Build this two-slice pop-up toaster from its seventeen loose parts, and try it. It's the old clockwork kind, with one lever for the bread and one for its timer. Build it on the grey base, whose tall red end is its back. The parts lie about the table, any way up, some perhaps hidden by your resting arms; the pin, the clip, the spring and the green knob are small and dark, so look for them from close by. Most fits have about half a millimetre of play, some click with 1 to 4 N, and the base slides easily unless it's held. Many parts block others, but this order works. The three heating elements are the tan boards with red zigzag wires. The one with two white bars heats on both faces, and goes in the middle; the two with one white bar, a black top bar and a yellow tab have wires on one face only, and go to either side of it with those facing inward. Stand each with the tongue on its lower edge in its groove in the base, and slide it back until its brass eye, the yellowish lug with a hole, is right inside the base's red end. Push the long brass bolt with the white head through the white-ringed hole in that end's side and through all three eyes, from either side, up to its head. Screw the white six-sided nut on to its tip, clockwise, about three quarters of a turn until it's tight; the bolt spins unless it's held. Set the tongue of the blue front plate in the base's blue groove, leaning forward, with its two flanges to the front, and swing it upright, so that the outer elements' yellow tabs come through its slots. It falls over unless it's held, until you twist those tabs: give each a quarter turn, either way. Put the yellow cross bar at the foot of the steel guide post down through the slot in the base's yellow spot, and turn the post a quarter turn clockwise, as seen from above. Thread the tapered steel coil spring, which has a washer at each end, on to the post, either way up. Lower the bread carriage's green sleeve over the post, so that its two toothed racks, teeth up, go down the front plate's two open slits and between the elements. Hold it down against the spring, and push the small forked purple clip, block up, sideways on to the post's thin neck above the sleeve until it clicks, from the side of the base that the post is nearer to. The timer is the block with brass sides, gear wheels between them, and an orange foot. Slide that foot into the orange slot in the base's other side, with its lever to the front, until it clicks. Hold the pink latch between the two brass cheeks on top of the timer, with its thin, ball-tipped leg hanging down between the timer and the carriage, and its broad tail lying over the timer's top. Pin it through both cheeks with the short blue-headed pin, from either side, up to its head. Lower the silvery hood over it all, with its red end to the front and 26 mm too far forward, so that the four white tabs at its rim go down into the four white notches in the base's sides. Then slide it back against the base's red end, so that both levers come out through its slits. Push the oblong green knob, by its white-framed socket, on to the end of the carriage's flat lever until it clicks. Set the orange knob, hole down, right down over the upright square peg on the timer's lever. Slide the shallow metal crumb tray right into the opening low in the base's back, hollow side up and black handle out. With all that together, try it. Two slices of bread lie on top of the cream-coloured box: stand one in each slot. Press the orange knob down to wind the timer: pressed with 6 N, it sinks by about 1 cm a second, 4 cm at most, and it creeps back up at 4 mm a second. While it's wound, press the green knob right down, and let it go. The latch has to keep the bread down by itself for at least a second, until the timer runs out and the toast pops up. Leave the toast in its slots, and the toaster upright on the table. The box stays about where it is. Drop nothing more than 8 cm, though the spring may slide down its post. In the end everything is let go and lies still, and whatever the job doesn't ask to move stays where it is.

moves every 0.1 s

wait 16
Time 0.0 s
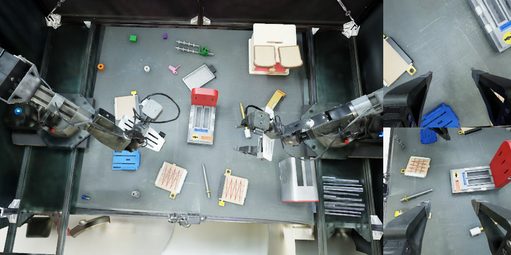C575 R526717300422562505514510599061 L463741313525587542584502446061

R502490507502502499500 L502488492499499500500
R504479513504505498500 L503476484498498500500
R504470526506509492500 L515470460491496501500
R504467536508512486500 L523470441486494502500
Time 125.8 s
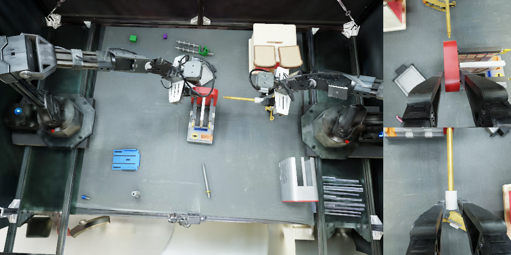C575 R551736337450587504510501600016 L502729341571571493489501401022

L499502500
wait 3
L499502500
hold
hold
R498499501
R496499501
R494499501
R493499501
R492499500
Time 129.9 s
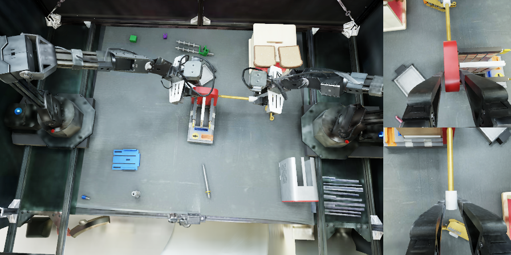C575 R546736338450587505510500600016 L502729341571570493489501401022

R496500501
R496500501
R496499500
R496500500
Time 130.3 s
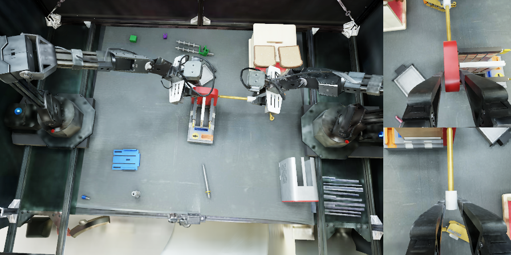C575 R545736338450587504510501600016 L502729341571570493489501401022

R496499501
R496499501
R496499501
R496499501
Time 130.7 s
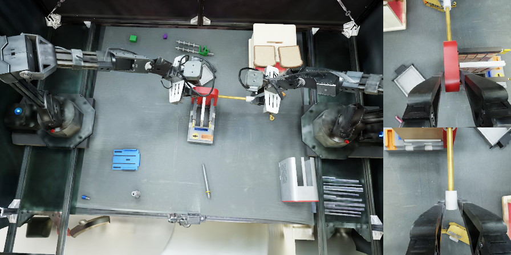C575 R544736338451587504510500600016 L502729341571570493489501401022

R497499501
R498499501
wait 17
R497500501
R493500501
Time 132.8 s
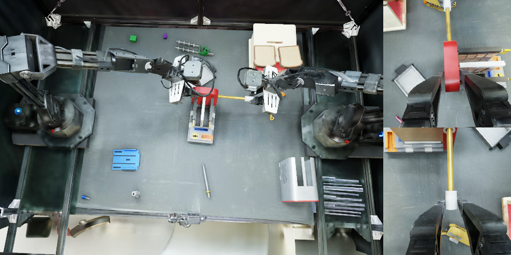C575 R542736338450587504510500600016 L502729341571570493489501401022

R491500501
R490500501
R491500501
R490500501
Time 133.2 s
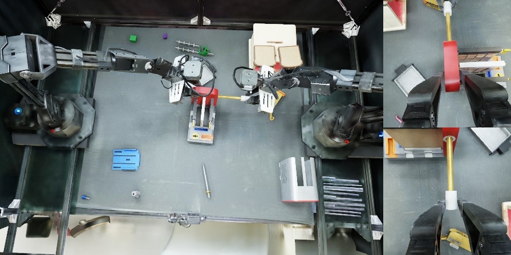C575 R539736338450587505510501599016 L502729341571570493490501401022

R491501501
R491500502
R491500501
R491500502
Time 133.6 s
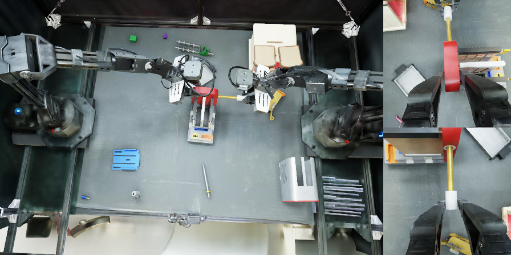C575 R536736339450587504510501599016 L502729341571570493490501401022

R494501501
R494500501
R494501501
R495500501
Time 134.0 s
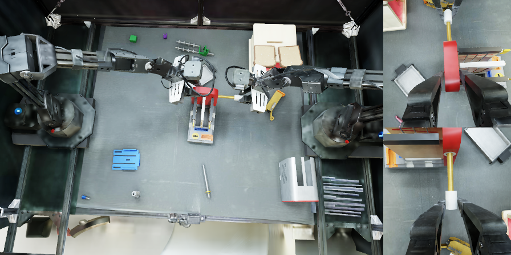C575 R534736339450587504510501600016 L502729341571570493490501401022

R494500501
R492500501
R494500501
R496499501
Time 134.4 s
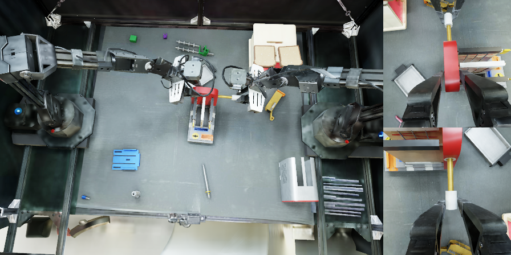C575 R532736339450587504510501599016 L502729341571570493490501401022

hold
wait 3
R497500501
R493499501
R491500501
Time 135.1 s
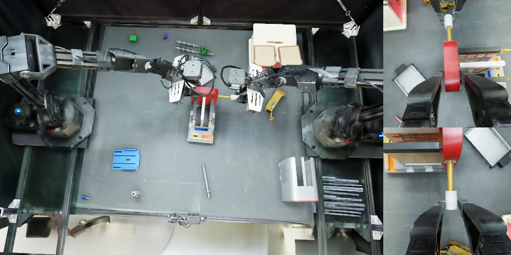C575 R530736339451587504510500600017 L502729341571570493490500401022

R490499501
R490500501
R490499501
R490499501
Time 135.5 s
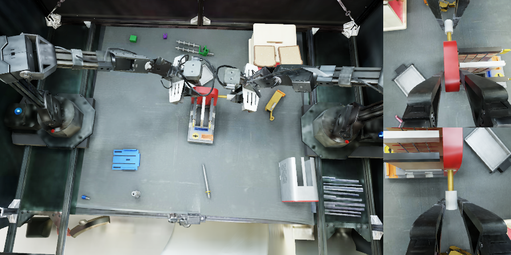C575 R527736340451587504510501600017 L502729341571570493490500401022

R491500501
R490499502
R490498502
R493499501
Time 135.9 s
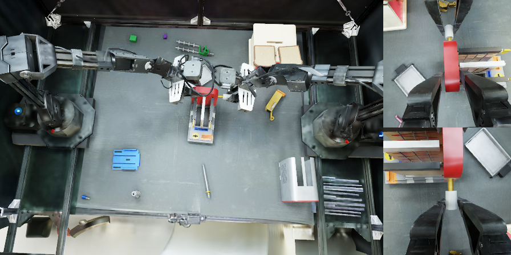C575 R524736340451587504510501600017 L502729341571570493490500401022

R494499501
R492499501
R494499501
R494498501
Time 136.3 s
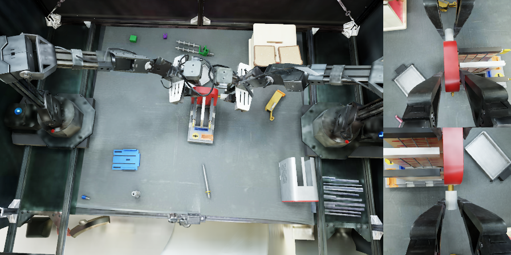C575 R522736340451587504510501600017 L502729341571570493490500401022

R493499501
R494498501
R497499500
hold
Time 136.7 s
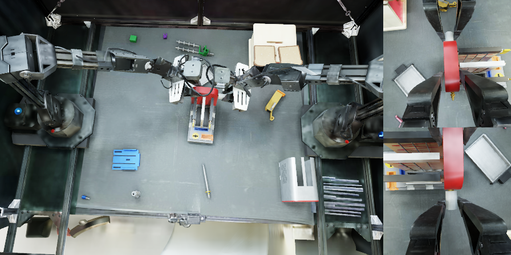C575 R520736340451587504510500600017 L502729341571570493490500401022

R499498501
hold
hold
hold
hold
hold
R498499500
R497499500
R497499500
R498499500
R498499500
R498498500
R498498500
R498498500
hold
R498499500
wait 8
R500500500 L500500500500500500521
L500500500500500500521
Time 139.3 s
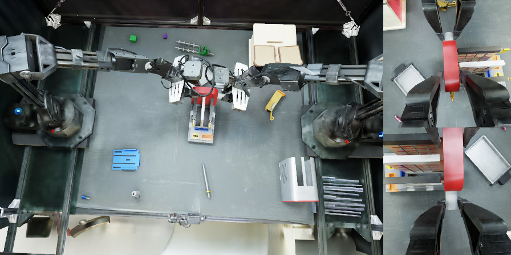C575 R520736340451587505510500600017 L502729341570571493490500401032

L496495500500500500517
R502501499 L493489501
R502501499 L492486502
R502501499 L495486502
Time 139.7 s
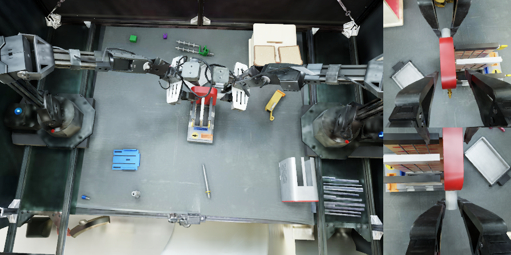C575 R519736341450586505510500600017 L500729340569572492488500401041

R502501499 L495486503
R502501499 L496484504501499497500
R502501499 L496484504501499497500
R502501499 L497484504501499497500
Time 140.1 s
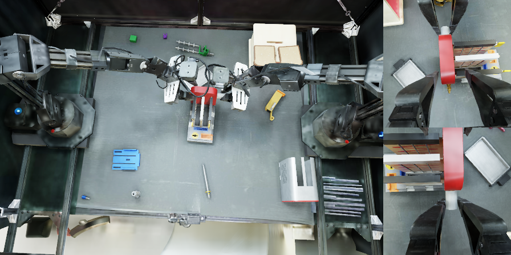C575 R519736341450586505510500600017 L498728340569572492488500401041

R502501499 L497485504
R502501499 L497485505
R502501499 L498486504500498497500
R502501499 L499487504500498497500
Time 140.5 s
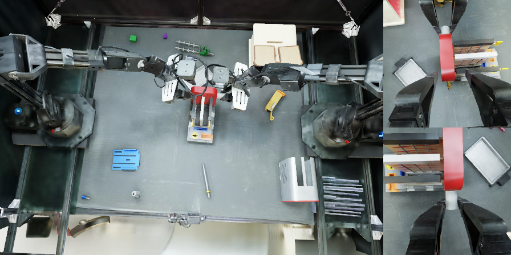C575 R519736341450586505510500600017 L497727341569572492488500401041

R502501499 L500488504
R502501499 L501489504
R502501499 L501490503
R502501499 L501490503
R502501499 L501490503
R502501499 L501489504
R502501499 L501489504
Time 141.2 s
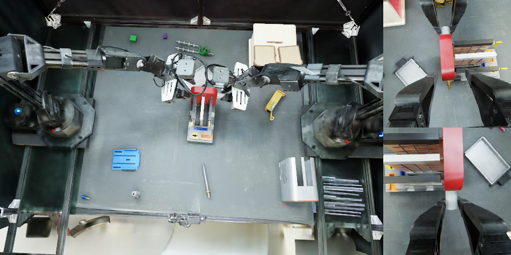C575 R519736341450587505510500600017 L497726341569572492488500401041

R502501500 L501491503
R502501500 L501493503
R502501500 L501492503
R502501499 L502493502
R502501499 L502493502
R502501500 L501493503
R502501500 L501494502
R502501500 L502493502
R502501500 L502493502
L501494502
L502493502
L492485506500499501500
L483476511499499504500
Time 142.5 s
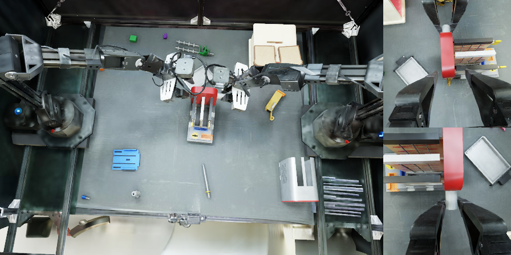C575 R519736340450587505510500599017 L496725341568573492489499401041

L467487528499496513500
L458502542500494520500
L451518550500492526500
L449525552500490528500
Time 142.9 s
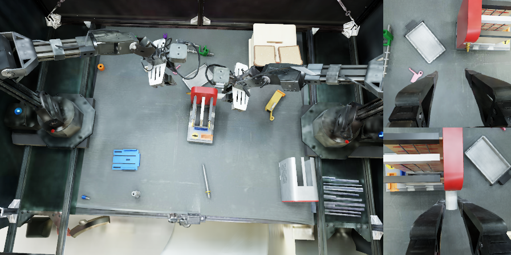C575 R520736340450587505510501599017 L478728355546589495498495400041

L447531549500489528500
L446531546500489528500
L451529540500489524500
L455528535500490521500
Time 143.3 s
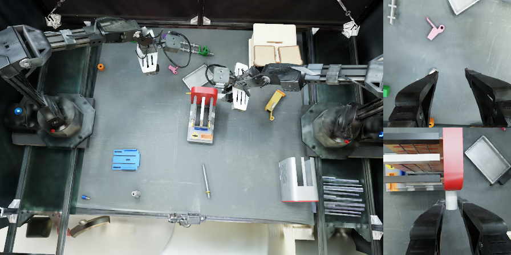C575 R520736340450587505510501599017 L459740369514599499513497401041

L466527527501492516500
L474526521501494512500
L485522513501497507500
L492520507500498504500
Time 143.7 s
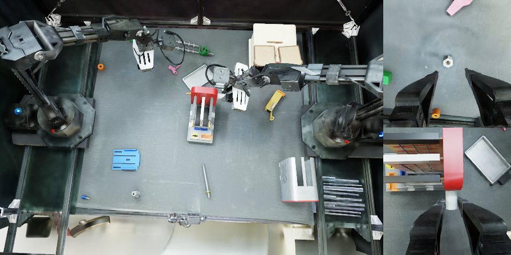C575 R520736340450587505510500599017 L451749376501600500520500402041

L496512503
L498506502
L499502501
L499501502
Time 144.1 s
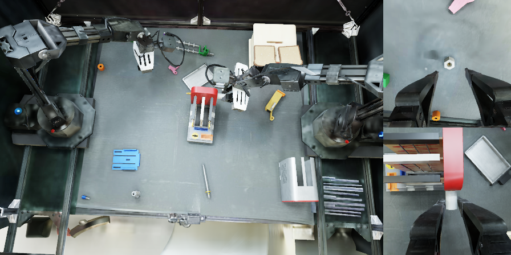C575 R520736340450587505510500599017 L450751376499600499520500402041

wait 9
L500502499
L501504499500501500500
L500506499
L500506500
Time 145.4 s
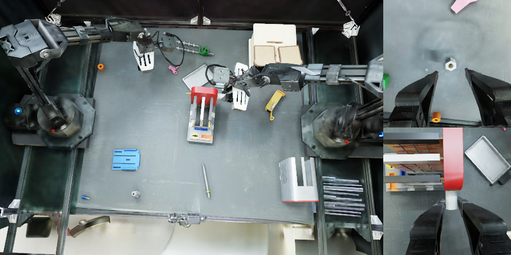C575 R520736340450587505510500599017 L450753377500600500521500402041

L501505500
L500506499
L500506499
L500506500
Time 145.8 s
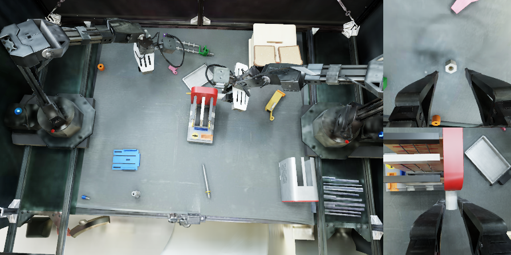C575 R520736340450587505510500599017 L450755377500600500521500402041

L500504499
L500502499
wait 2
L500502500
L500504499
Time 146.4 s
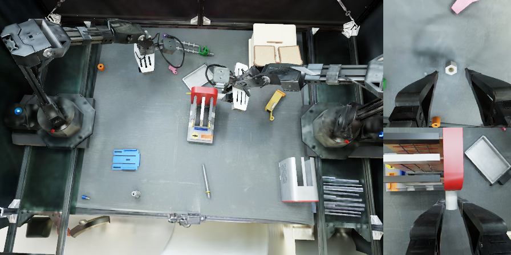C575 R520736340450587505510500599017 L450756377500600500521500402041

L500505500
L499506500
L499504500
L500504500
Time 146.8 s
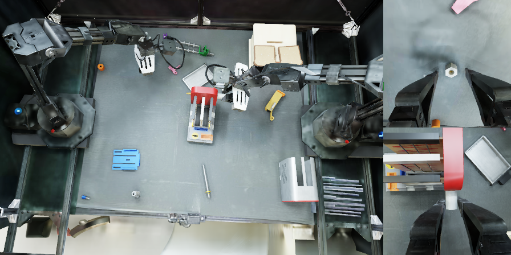C575 R520736340450587505510500599017 L450757376499600500521500402041

L500505500
L500504500
L499503500
L499504499
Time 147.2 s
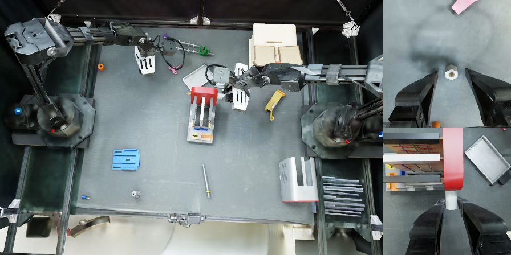C575 R520736340450587505510500599017 L450759376500600500521500402041

L500502500
hold
hold
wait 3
L500500500500500500460
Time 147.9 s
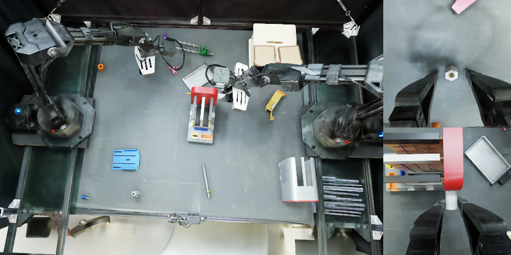C575 R520736340450587505510500599017 L450759376499600500521500402034

L500500501500501500460
L500500500500501500473
L500500499500500500483
L500500500500500500483
L500500500500500500483
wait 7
L501485501501498499490
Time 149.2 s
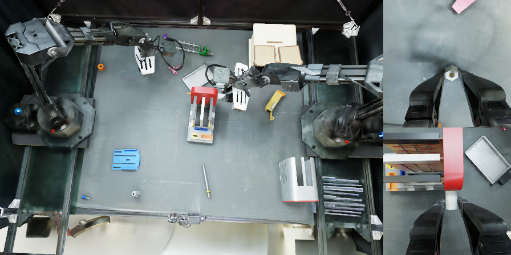C575 R520736340450587505510500600017 L450759377499600500520500402018

L501470503503496498490
L502456508510484489490
L503448513518473480490
L502457512519467472490
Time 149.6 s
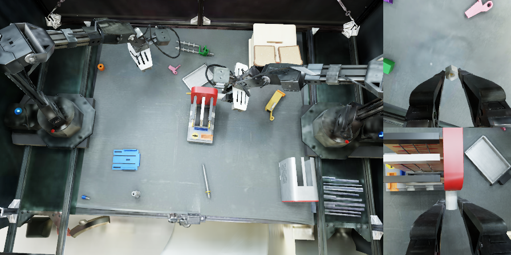C575 R520736340450587505510500600017 L450746379512598513543506410018

L502467509518466468490
L504476503513468464490
L507479499510471461490
L511482496505478464490
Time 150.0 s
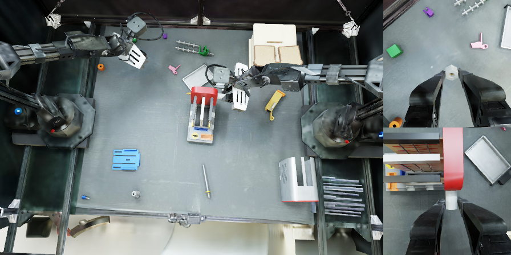C575 R520736340450587505510500600017 L452738379542583536576490436018

L513485493502485468490
L516486491498489471490
L518486488496490471490
L524484483490491467490
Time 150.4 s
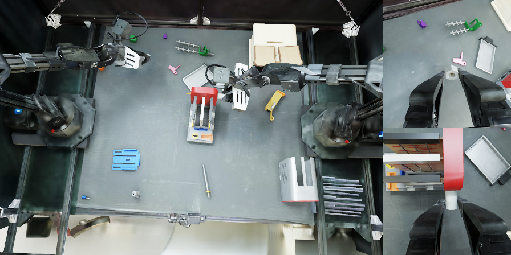C575 R520736340450587505510500600017 L456734377563565543577458452018

L531482477485494463490
L539482469479499461490
L543484464474502461490
L543487460467505464490
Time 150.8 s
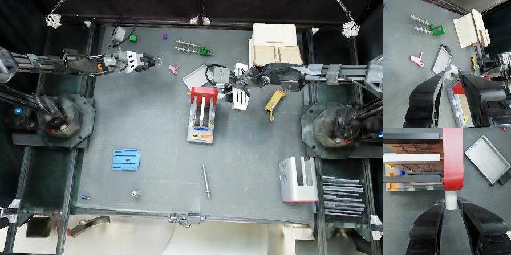C575 R520736340450587505510500600017 L469727367586540531548416477018

L543489457464508466490
L537494457461511471490
L533496458460513473490
L525499464463513477490
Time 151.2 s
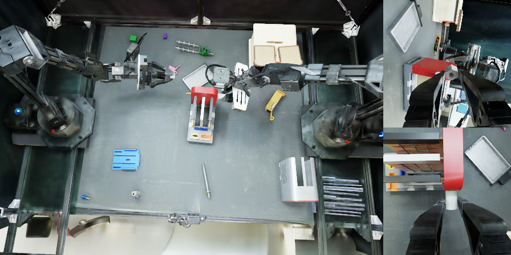C575 R520736340450587505510500600017 L480726355597521510519403516018

L519502467466513481490
L512509474472511485490
L508516477477509488490
L504518485485506492490
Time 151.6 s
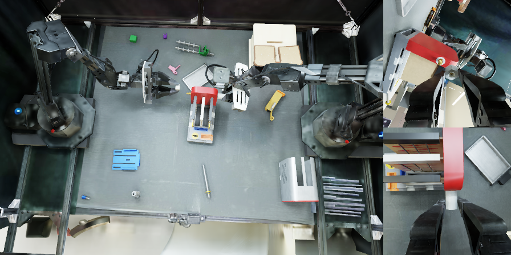C575 R520736340450587505510500600017 L484731346600502492506415552018

L501517489492504495490
L501510494497502498490
L501503496
L501499496
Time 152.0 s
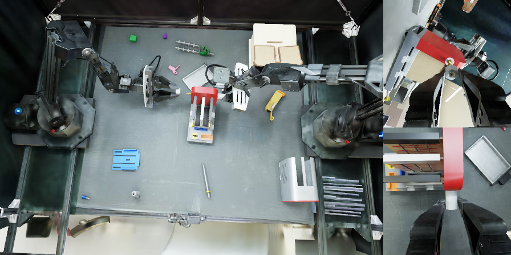C575 R520736340450587505510500600017 L484735344600500491505418557018

L502498496
L502498496
L502498496
L501499496
L501499497
L501499497
L501498496
L501498496
L501498497
L501498497
L501498497
L501498498
L501498498
L501498499
L501498499
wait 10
L502499500
L504499499
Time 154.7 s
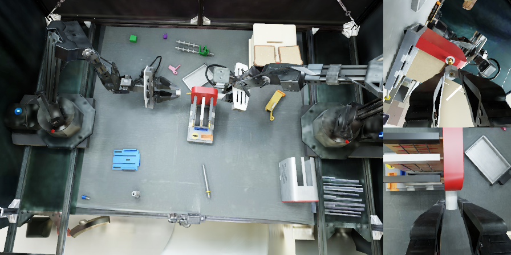C575 R520736340450587505510500600017 L485734343599499490505418556018

L504498499501500499490
L504498499
L504499500
L505500500
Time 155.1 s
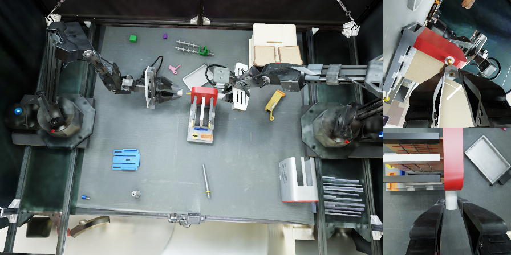C575 R520736340450587505510500600017 L486734343599498489504417556018

L505501499
L503501499
L501501500
L501501501
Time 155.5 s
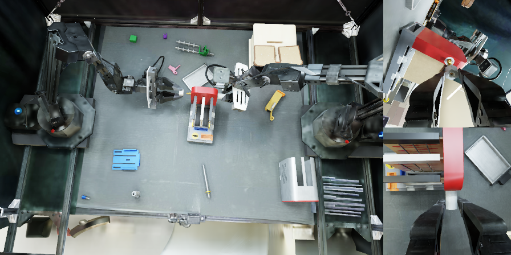C575 R520736340450587505510500600017 L487734343599498489504417555018

L501501501
L502501500
L503501500
L504501501
L504501500
L503501500
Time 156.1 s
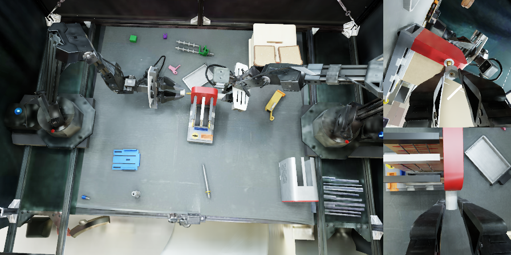C575 R520736340450587505510500600017 L488733343599498489504416555018

L502501501
hold
hold
hold
hold
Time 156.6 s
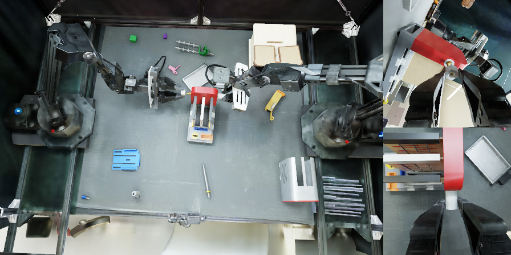C575 R520736340450587505510500600017 L488734343599498489504417555018

hold
hold
L501501499
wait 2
L500502499
L500502499
hold
